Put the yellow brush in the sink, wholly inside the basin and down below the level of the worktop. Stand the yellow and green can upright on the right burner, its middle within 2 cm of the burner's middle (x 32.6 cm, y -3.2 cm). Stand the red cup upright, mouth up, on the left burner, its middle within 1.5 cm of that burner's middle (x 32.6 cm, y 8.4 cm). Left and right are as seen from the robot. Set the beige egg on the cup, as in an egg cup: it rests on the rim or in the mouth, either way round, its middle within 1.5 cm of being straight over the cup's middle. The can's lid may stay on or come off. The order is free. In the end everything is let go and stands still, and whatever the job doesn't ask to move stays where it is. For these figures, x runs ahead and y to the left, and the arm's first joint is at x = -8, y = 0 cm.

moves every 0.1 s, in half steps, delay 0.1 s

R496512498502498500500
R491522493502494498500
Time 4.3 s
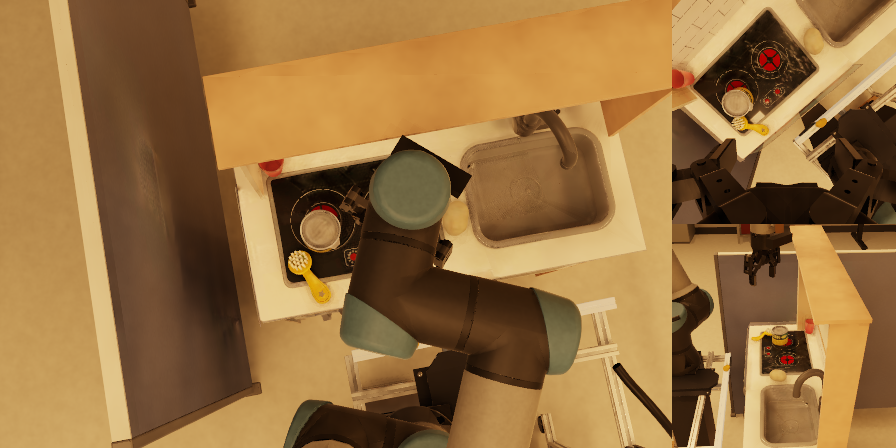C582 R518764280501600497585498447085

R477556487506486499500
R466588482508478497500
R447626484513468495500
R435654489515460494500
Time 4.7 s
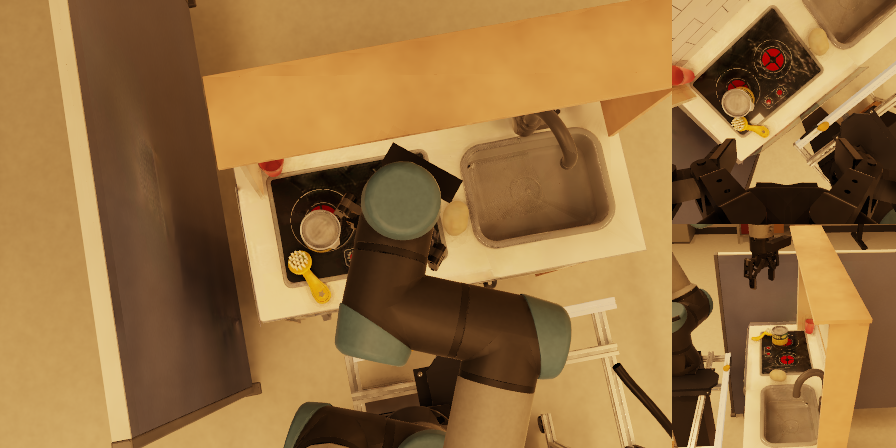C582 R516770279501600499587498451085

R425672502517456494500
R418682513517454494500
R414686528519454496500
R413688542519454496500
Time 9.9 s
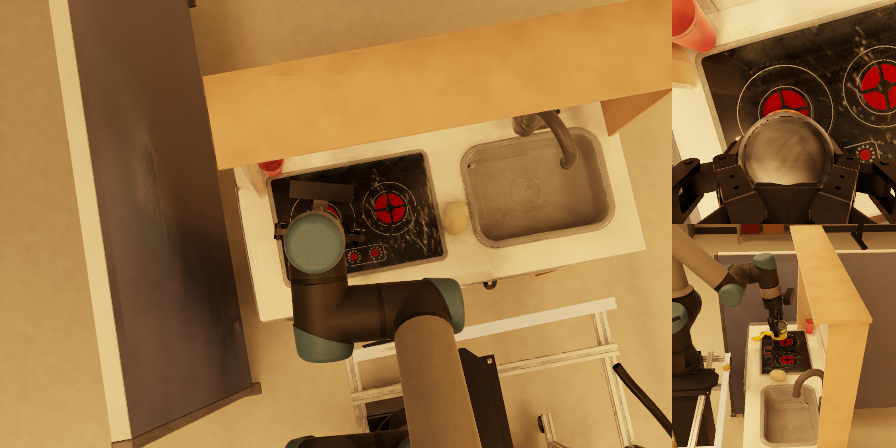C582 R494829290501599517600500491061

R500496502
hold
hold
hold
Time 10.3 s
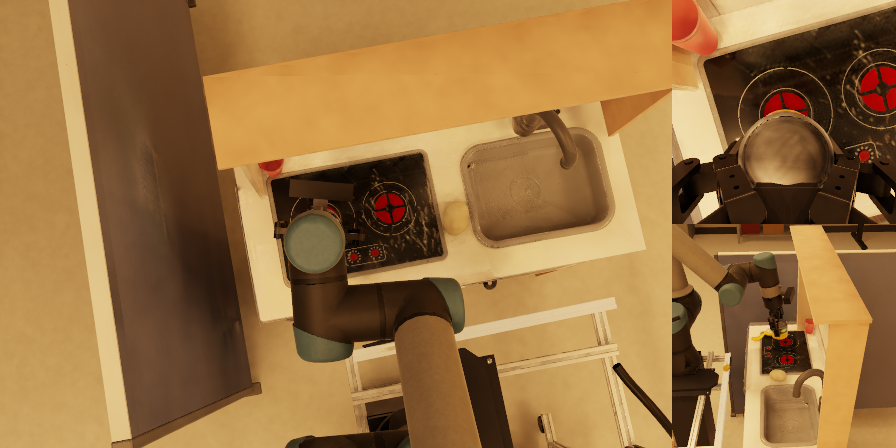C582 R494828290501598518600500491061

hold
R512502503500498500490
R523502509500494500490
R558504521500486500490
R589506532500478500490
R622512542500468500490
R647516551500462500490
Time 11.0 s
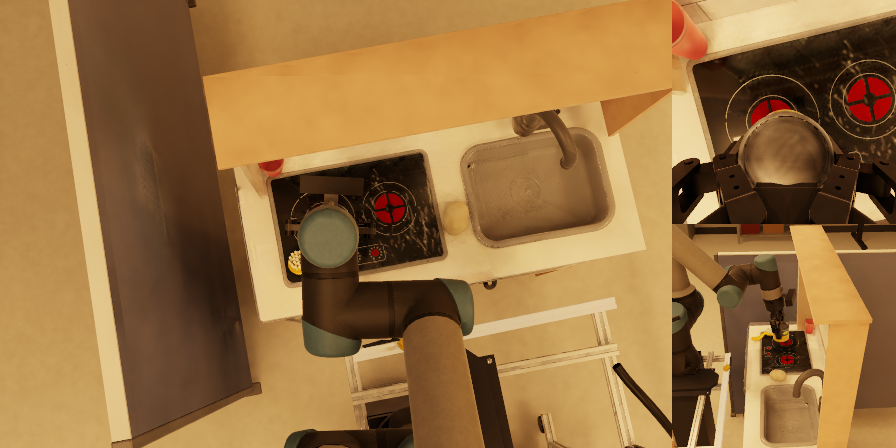C582 R499828293500598518600500496061

R639522548500464500490
R628530543498468500490
R595534531498476500490
R568534524498482500490
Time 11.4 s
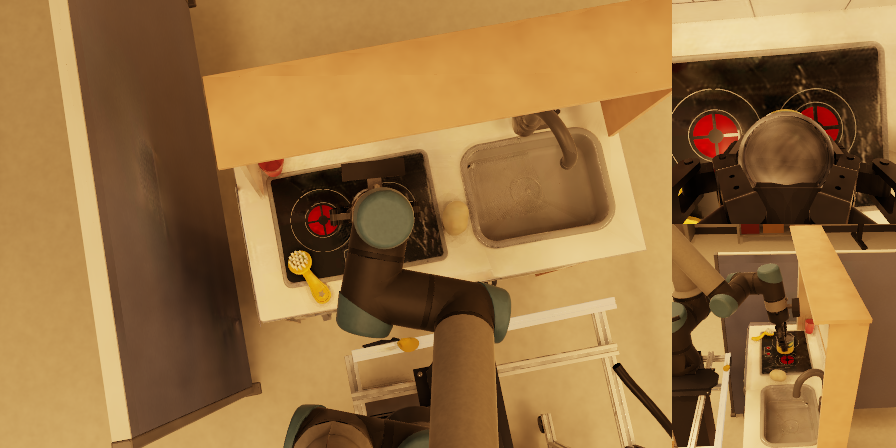C582 R516830299498598518599500511061

R543530515500490500490
R525526509500494500490
R513520506500496500524
R506514501500498500524
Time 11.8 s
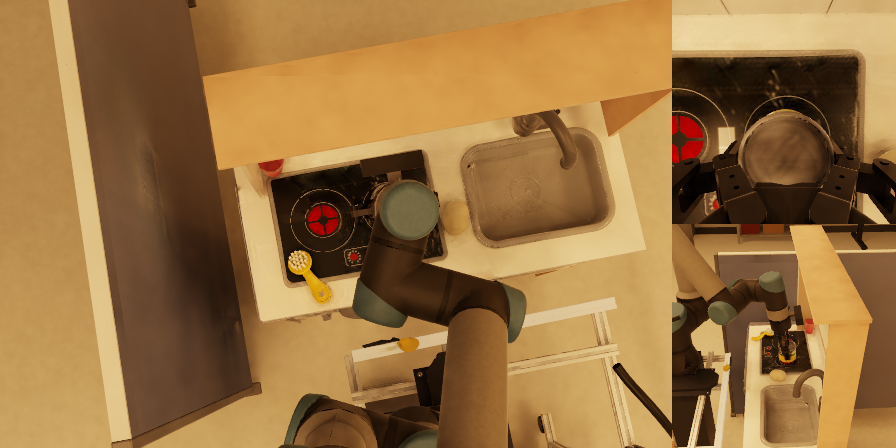C582 R522833301497598518599500516061

R502510498500498500524
R500508498498500502524
R500506498498500502524
R500506498498500502511
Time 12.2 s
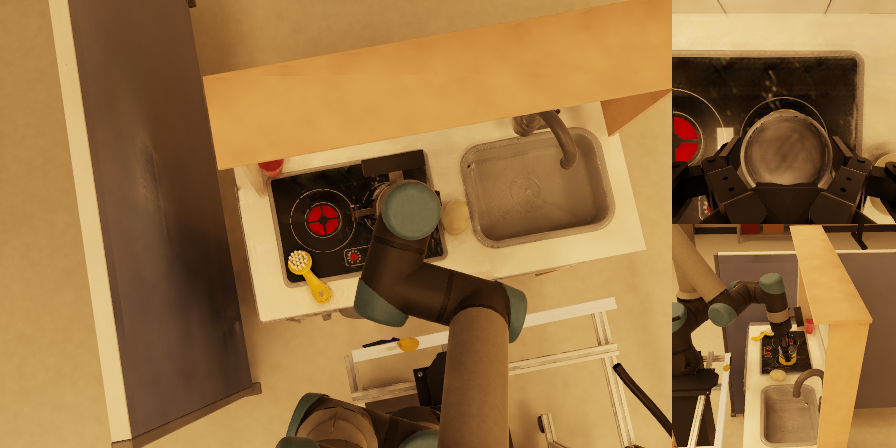C582 R523834301497598518599500517079

R500506498
hold
hold
hold
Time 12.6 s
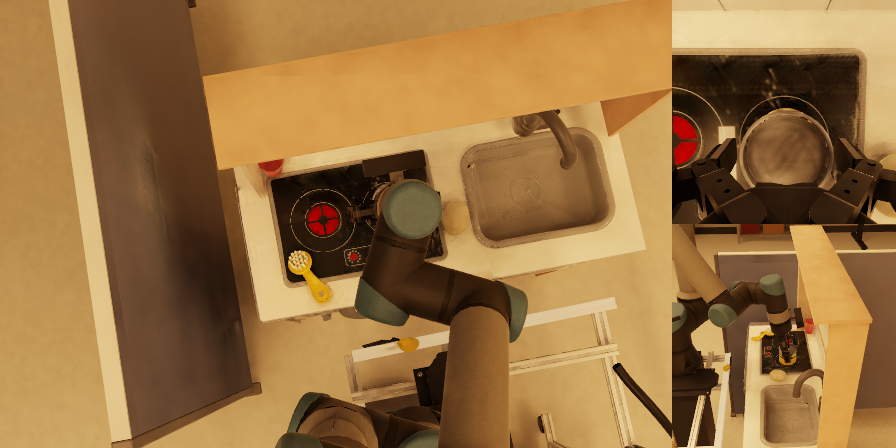C582 R523835301497598517599500517085

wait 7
R500486498
R500474498
R492442497504502502500
R486414498506502505500
R465394506515504514460
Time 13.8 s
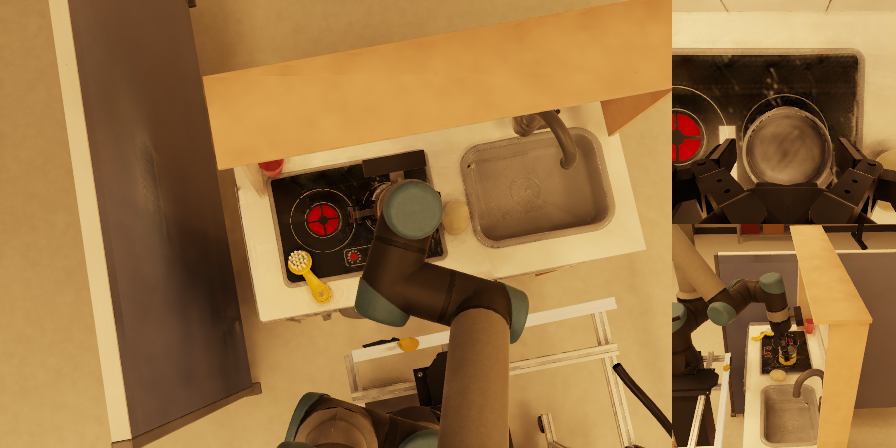C582 R522832301496598517599501517085

R448386514520504520460
R420396527531506530460
R401412537538506537490
R384434547544504541460
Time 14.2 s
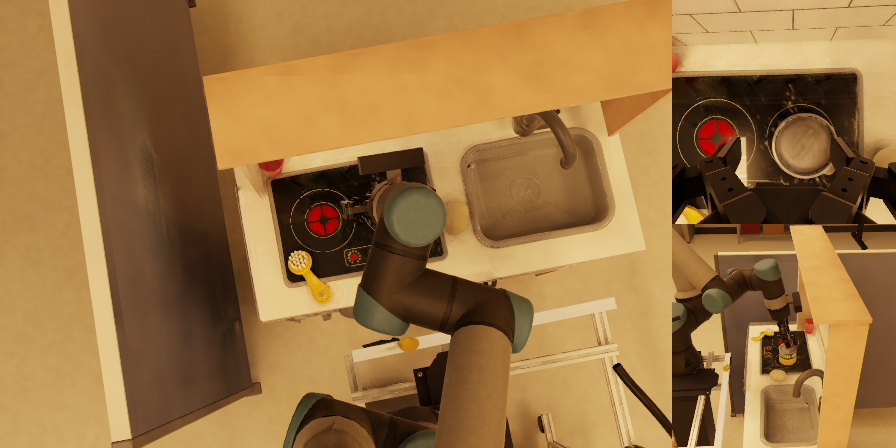C582 R517820302490596525599507515070

R373454552547504544471
R367474555550500542485
R362488559552500540489
R371508556546498535493
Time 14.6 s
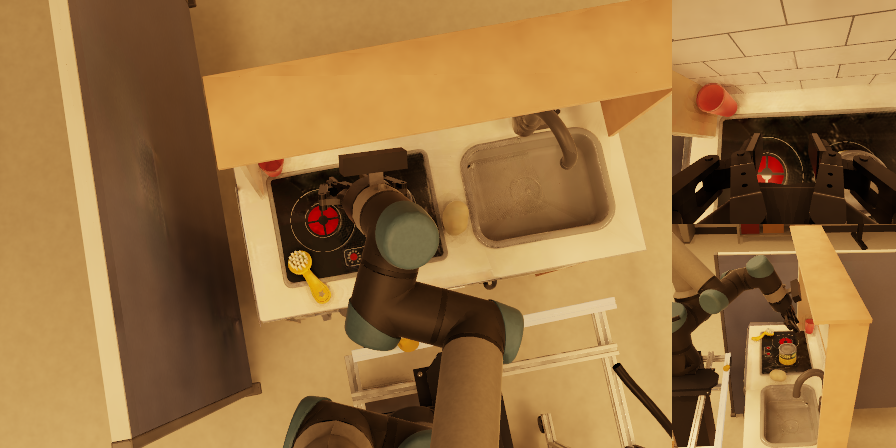C582 R502814309474587543597520516038

R379524555541496531500
R404532543530496522500
R428538532519496514500
R453530521511498509500
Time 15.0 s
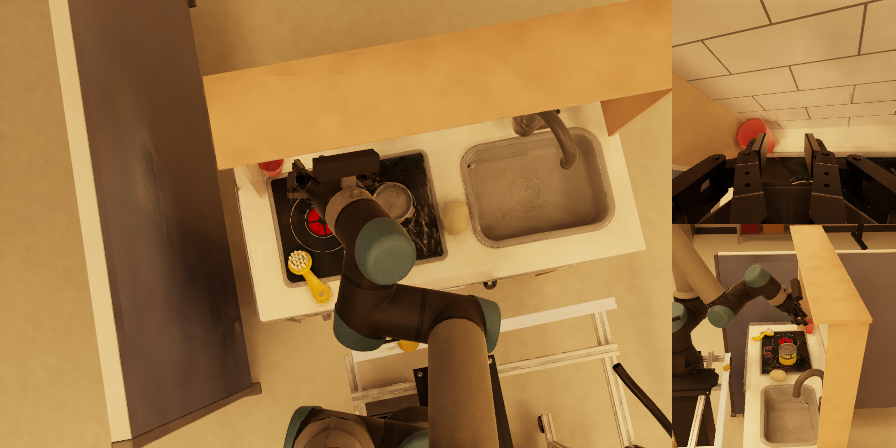C582 R488815316464574557593529522034

R473522511506500505500
R485514504
R492508501
R496504500
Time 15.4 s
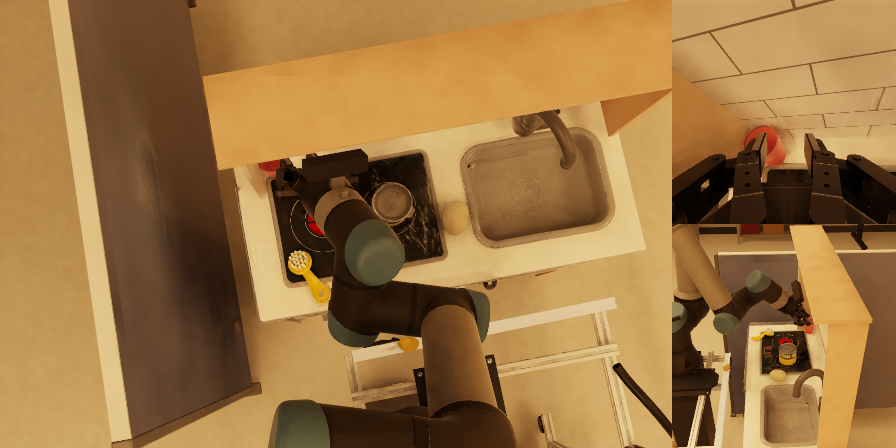C582 R484818318462570560592531523034

R496502500
hold
hold
hold
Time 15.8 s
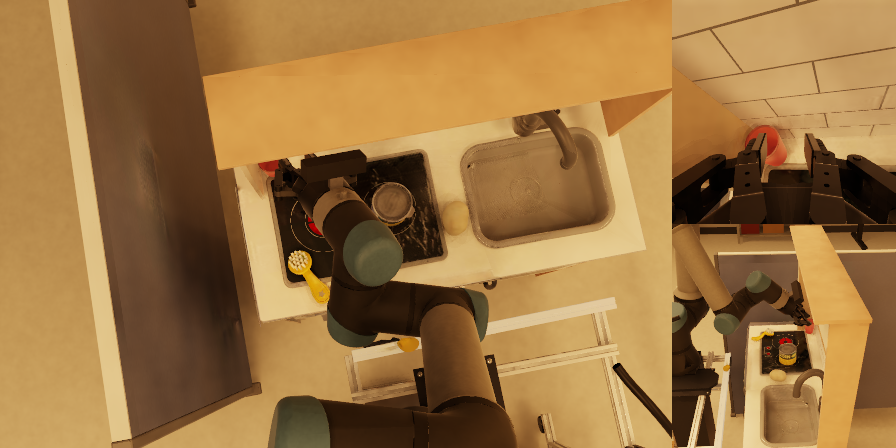C582 R484819318462570560592531523034

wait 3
R497508506
R493518509
R486532517
R479544522
R479544522
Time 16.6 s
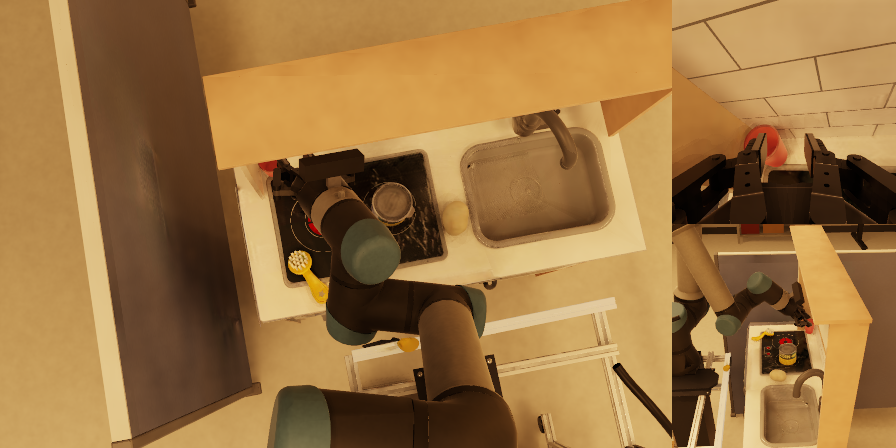C582 R483821318462571559592531523034

R480542520
R484532516
R489524511
R493514507500500500466
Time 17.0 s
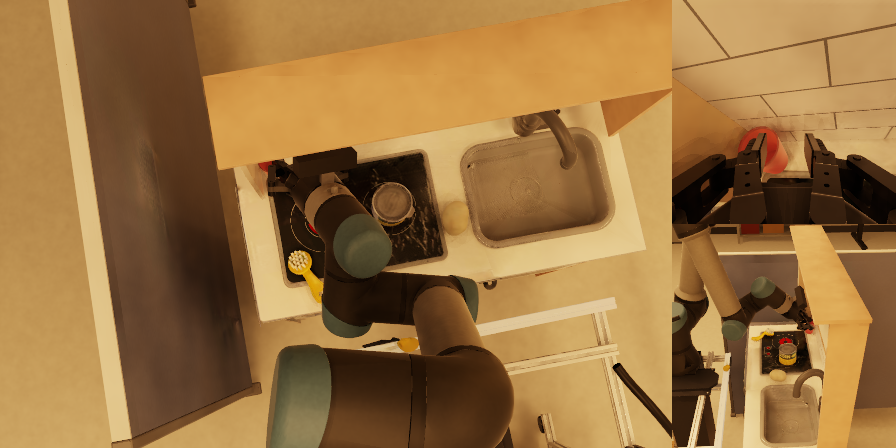C582 R480826321462571559592531523034

R495508506500500500466
R498504504500500500466
hold
R500500502500500500474
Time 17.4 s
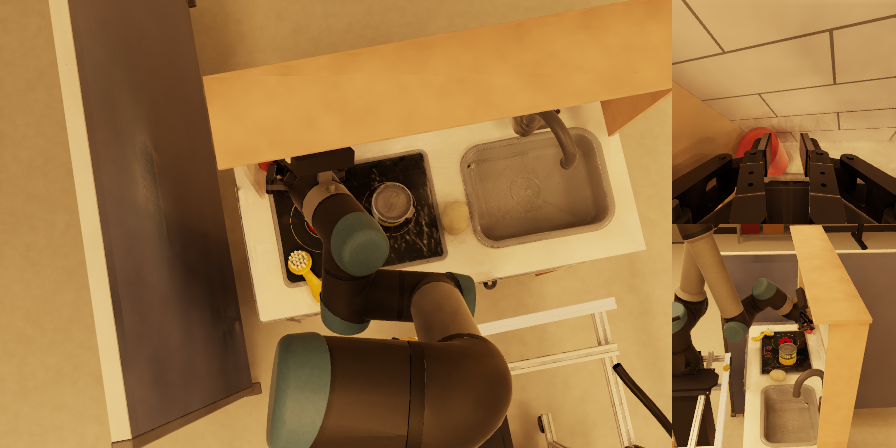C582 R480827321462571559592531523019

R500500500500500500488
R500500500500500500494
R500500500500500500494
R500500500500500500494
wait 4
R506484497
R513470493
R517454490
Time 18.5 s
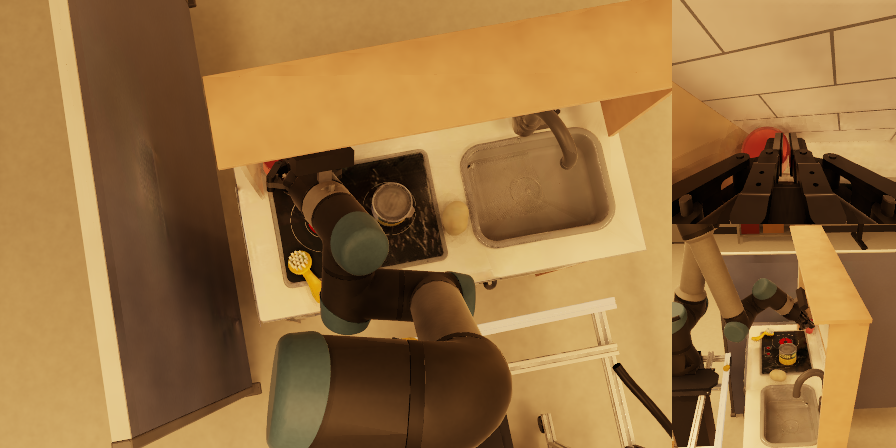C582 R480827321462571559592531523006

R522446486
R517456488
R513468489
R509480493
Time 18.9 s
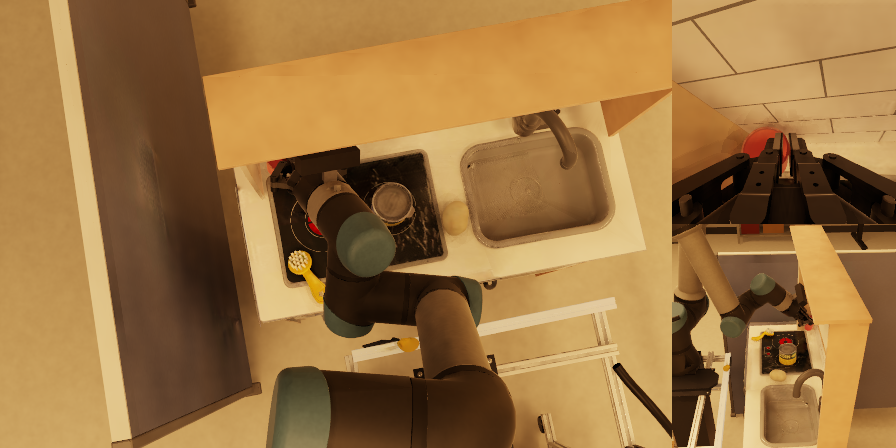C582 R482821320462571559592531523006

R504490496
R502494496
R502496498
hold
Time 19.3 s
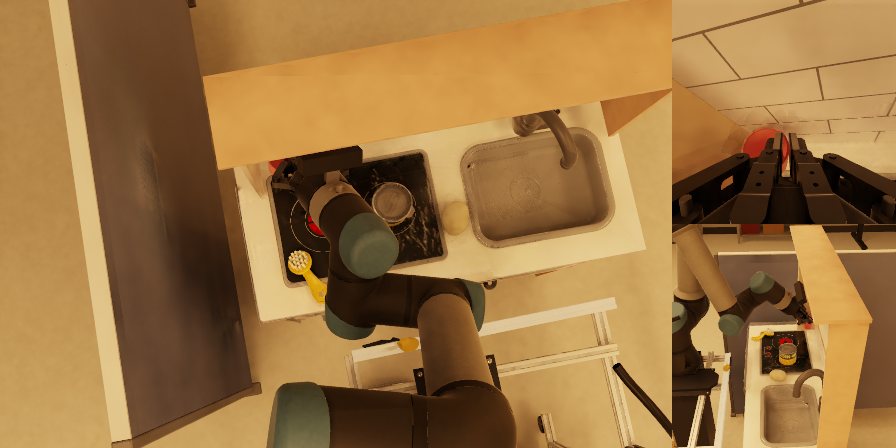C582 R482820320462571559592531523006

hold
hold
hold
hold
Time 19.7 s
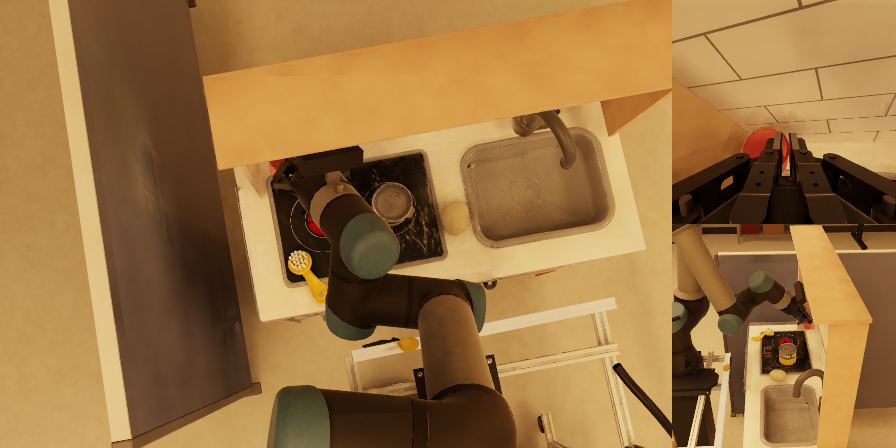C582 R483819320462571559592531523006

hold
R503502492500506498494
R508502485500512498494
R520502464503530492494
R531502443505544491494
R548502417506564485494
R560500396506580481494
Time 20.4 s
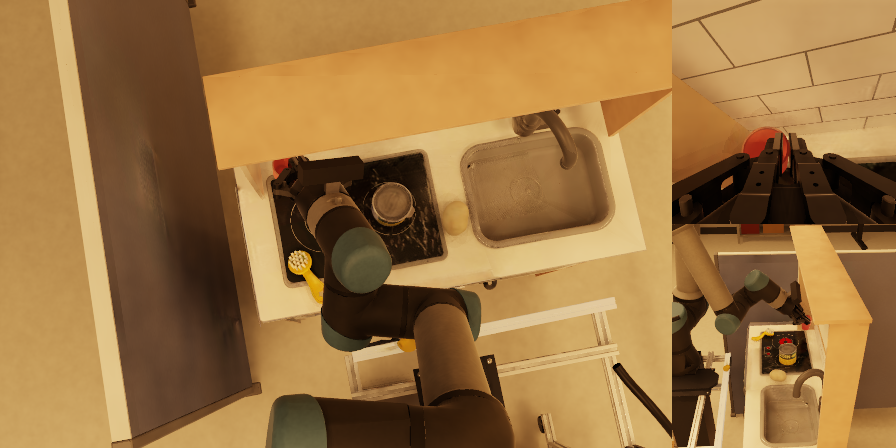C582 R485820316470571563595528513006

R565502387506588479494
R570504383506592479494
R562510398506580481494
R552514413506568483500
